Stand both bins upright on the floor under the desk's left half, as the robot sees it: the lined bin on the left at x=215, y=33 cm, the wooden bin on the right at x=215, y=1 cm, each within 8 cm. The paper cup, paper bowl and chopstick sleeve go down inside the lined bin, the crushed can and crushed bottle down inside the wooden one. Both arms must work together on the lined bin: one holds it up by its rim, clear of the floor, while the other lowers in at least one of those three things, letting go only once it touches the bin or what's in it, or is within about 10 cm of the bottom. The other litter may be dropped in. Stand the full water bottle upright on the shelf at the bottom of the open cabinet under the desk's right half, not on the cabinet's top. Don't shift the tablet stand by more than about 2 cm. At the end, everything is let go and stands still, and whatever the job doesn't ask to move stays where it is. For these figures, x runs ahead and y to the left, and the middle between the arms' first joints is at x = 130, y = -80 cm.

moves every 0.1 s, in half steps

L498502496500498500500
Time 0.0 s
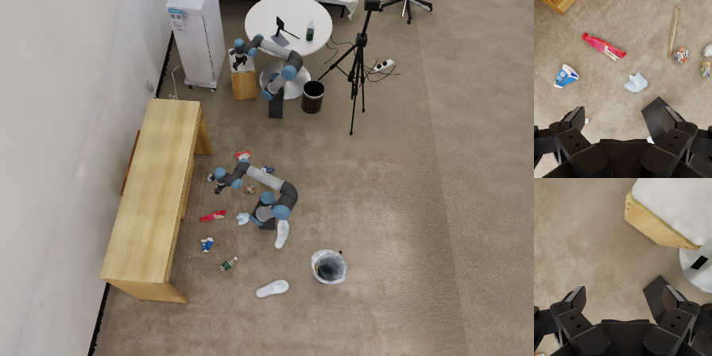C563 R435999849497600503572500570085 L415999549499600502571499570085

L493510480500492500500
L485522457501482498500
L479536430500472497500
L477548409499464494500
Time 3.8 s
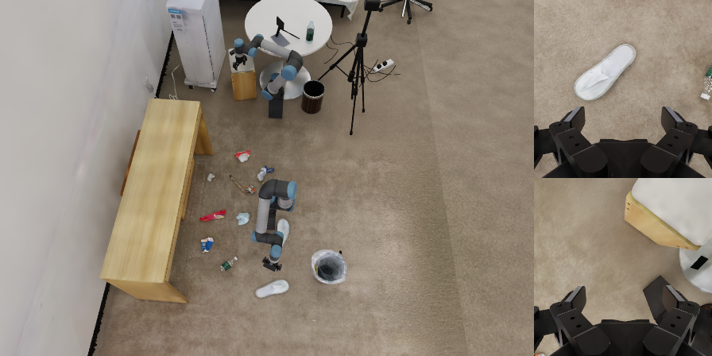C563 R435999849497600503572500570085 L509999416489598481408497538085

L749532442471440506500
L755532471470442503500
L750530497473444503500
L734526523476450499500
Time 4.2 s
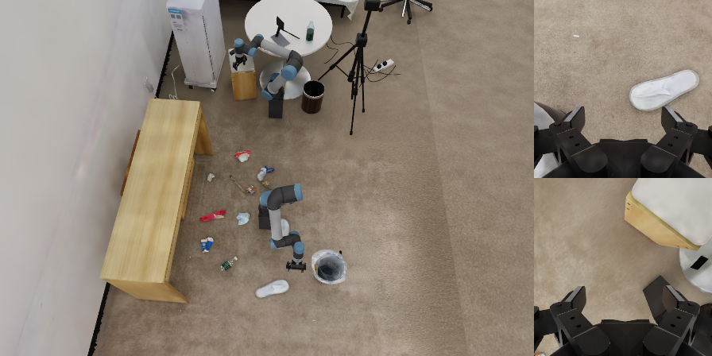C563 R435999849497600503572500570085 L555999412498592461400499503085

L707522535480458497500
L670518543481464496500
L628514539485472497500
L577510527491482498500
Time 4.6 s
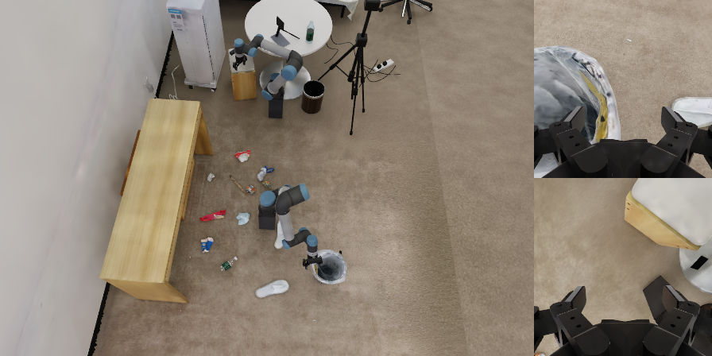C563 R435999849497600503572500570085 L584999420509587452402500482085

L535506510498494499500
L510502500
hold
hold
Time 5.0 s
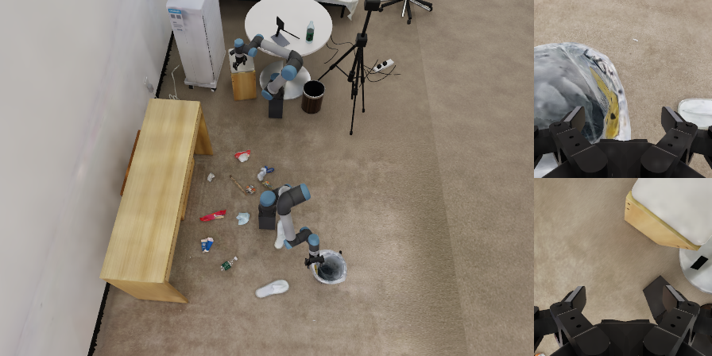C563 R435999849497600503572500570085 L587999421510587451402500480085

hold
hold
hold
L504512498
L507524498
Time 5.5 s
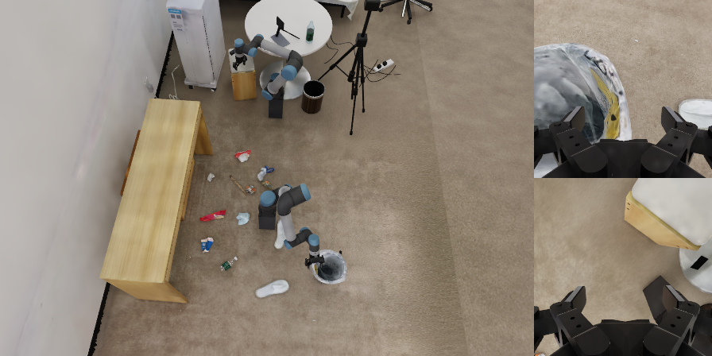C563 R435999849497600503572500570085 L587999420510587451402500480085

L508532496
L508532496497500500500
L508530496
L507522498
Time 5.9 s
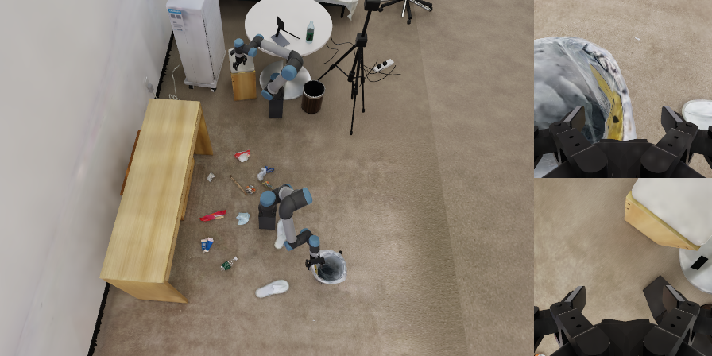C563 R435999849497600503572500570085 L588999420510586451402500480085

L504522498
L501524498
L500530500
L500526500
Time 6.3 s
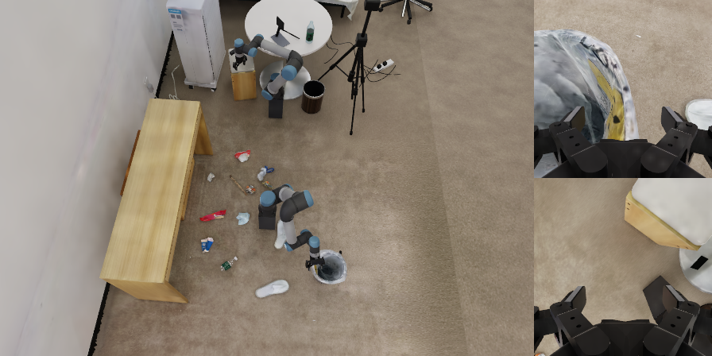C563 R435999849497600503572500570085 L589999419510586451402500480085

L500524500
L498522499
L498518499
L501516498
